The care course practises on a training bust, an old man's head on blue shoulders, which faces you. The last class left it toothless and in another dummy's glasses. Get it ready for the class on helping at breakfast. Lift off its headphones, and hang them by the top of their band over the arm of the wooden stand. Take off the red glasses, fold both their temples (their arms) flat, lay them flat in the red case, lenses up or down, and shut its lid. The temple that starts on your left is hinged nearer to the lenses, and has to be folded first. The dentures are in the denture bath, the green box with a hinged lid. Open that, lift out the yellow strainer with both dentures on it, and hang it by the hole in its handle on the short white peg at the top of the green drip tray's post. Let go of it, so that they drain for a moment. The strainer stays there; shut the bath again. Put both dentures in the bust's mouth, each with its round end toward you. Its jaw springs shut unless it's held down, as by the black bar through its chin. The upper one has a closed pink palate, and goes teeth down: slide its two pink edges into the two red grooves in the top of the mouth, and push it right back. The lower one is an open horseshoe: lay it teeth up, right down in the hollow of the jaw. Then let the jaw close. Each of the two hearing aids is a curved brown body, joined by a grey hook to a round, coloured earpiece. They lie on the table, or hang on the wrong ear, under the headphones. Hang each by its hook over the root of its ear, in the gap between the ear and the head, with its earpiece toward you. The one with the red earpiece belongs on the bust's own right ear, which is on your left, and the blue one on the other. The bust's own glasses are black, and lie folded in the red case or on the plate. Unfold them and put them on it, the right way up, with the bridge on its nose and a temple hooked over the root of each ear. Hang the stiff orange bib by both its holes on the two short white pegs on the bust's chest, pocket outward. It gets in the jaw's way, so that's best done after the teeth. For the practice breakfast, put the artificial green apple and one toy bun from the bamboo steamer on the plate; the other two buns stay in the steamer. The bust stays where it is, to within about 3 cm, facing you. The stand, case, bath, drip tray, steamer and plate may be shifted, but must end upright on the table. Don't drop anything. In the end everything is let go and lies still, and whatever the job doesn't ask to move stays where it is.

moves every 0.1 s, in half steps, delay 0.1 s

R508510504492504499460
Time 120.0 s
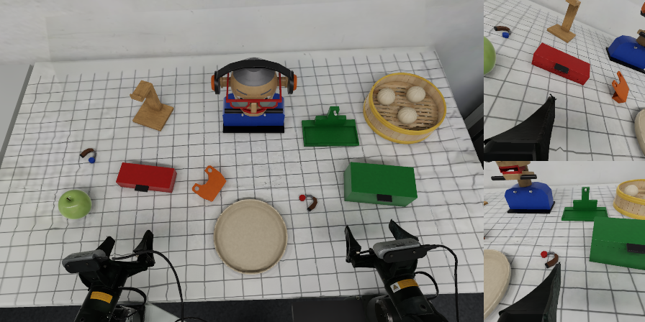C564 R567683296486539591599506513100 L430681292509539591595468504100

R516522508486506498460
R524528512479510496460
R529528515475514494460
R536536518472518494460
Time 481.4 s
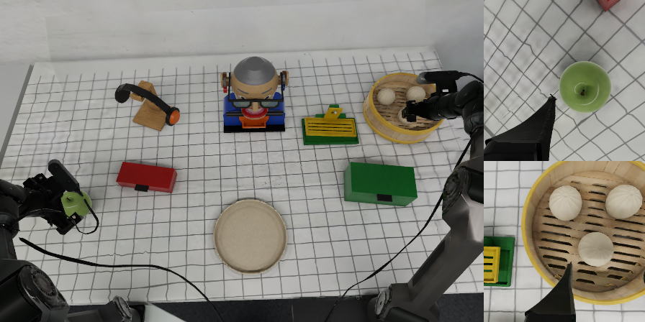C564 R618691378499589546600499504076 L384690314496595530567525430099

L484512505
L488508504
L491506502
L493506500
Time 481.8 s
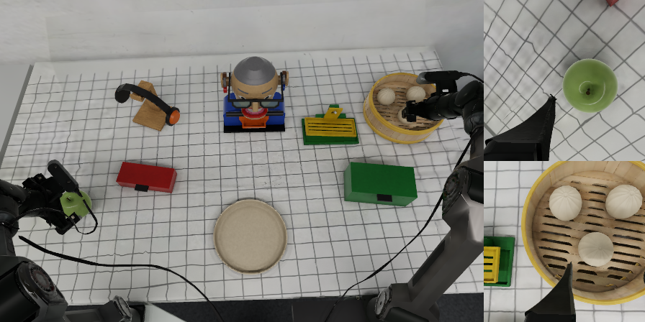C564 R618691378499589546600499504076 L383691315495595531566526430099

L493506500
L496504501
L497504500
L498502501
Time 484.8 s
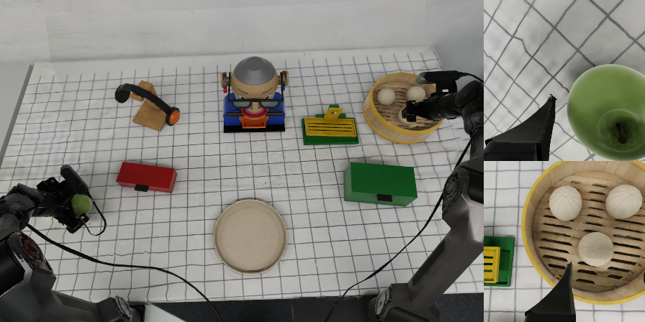C564 R618691378499589546600499504076 L379707319494595530566526430099

hold
L500500500500498500495
L500500500500498500495
L500500500500500500491
L498498501500498500491
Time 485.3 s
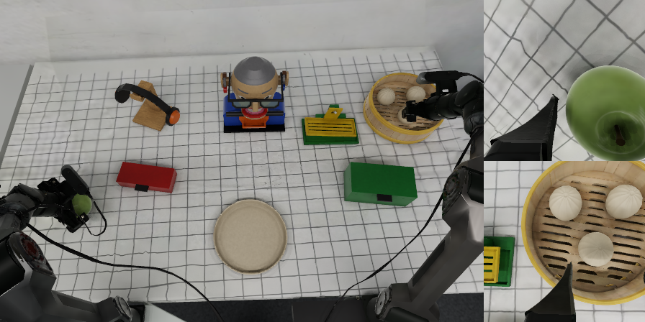C564 R618691378499589546600499504076 L380707319494595530566526430095

L498500501500498500491
L498500501500498500491
L498498501500500500491
L497500500500500500491
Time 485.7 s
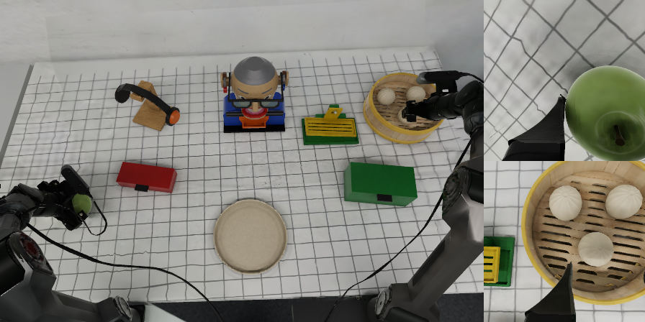C564 R618691378499589546600499504076 L380707319494595530567526430081

L497500500500500500491
L498500501500500500491
L498500501500500500491
L497500500500500500495
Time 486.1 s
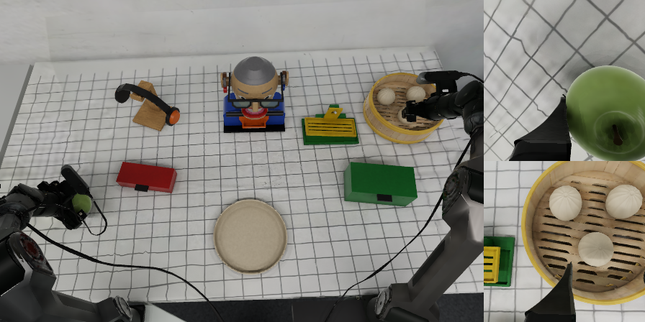C564 R618691378499589546600499504076 L380707319494595530567526430075

L498498501500500500495
L500500500500500500495
L500500500500500500505
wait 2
L500472500
L500446500
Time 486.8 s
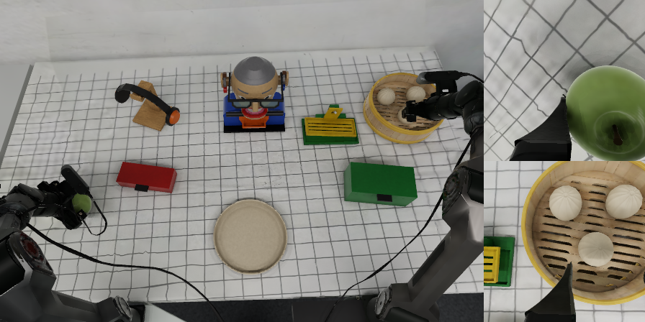C564 R618691378499589546600499504076 L380707319494595530567526430075

L526432495500510500500
L554430489500518500500
L579452485500524500500
L591474483497528500500
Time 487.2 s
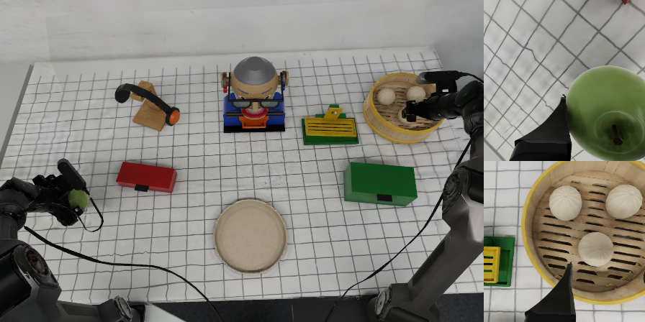C564 R618691378499589546600499504076 L383697320495595532563528427075

L597492481496530498500
L569498482496522498500
L569498482497524500500
L577496482498526501500
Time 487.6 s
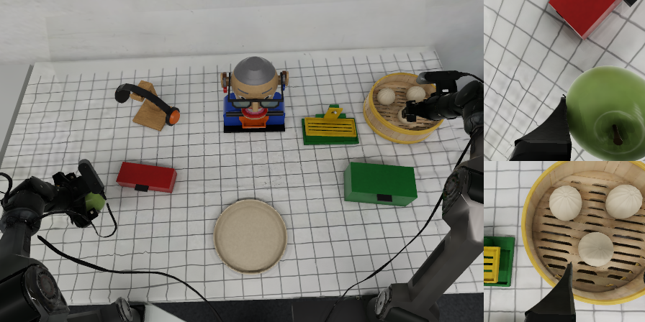C564 R618691378499589546600499504076 L396695318500595532552527419075

L591496481498530501500
L568496483497524500500
L567498482497524500500
L575496480499524498500
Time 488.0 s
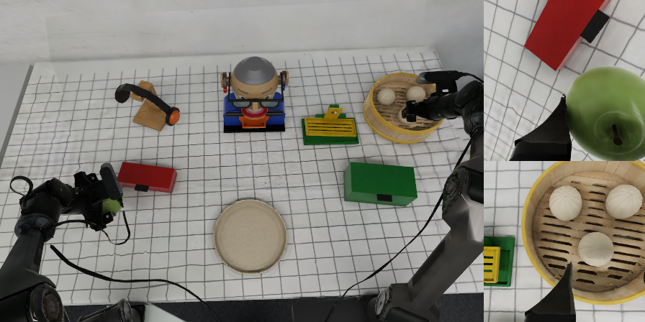C564 R618691378499589546600499504076 L407694317504595531541527413075

L590496479499528498500
L567498482497520500500
L565498480497522500500
L573498480498524501500
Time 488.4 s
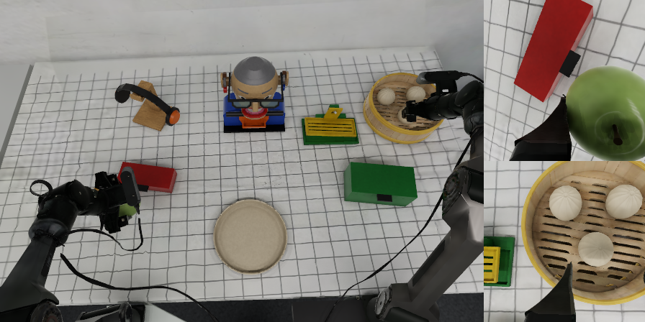C564 R618691378499589546600499504076 L420693316509595531527527408075

L586496477497528500500
L563498480497520500500
L563498480497520500500
L571496478498524501500
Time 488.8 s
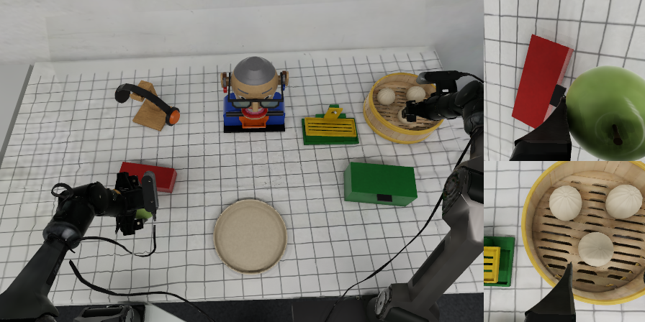C564 R618691378499589546600499504076 L432693314513595529514527405075

L583496477498528501500
L561496481498520501500
L561494484498520501500
L569492485500522500500
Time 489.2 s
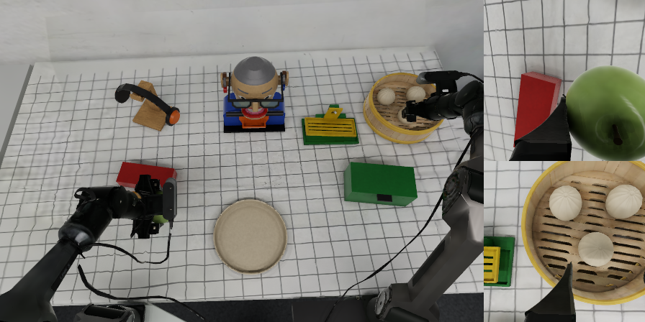C564 R618691378499589546600499504076 L444693311516595526501526404075

L583492484500526500500
L561496488498520501500
L561496488498520501500
L569496488498524501500
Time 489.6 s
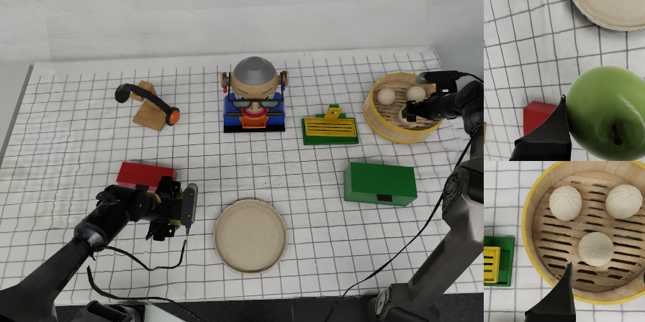C564 R618691378499589546600499504076 L456692310520595524488527404075

L582494485498528501500
L560496487498520501500
L560496487498520501500
L567496486498524501500
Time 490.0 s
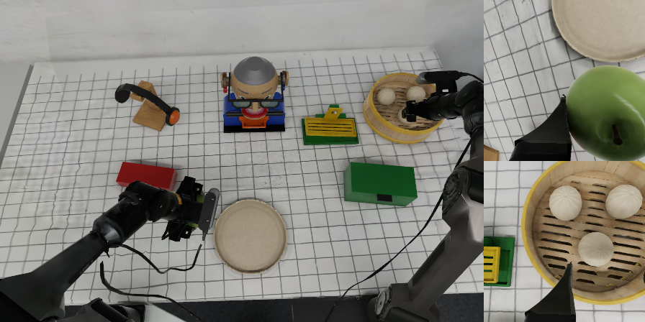C564 R618691378499589546600499504076 L467691308523595521475527407075

L581494484500528500500
L560494487500520500500
L560494487500520503500
L560494487500522503500
